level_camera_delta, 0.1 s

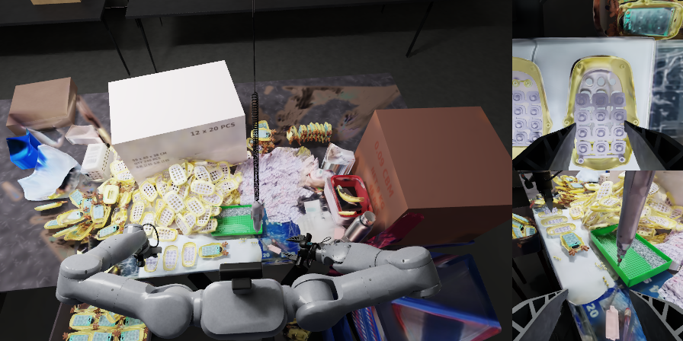R 123 1225 394, -79 50 34, 40 0 92, 55. L -482 1372 398, 0 100 0, -100 0 -8, 42. Camera 1407, 0 85 53, 100 0 0

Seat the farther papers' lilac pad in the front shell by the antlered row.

R500500500500500500501 L498502500500502500493
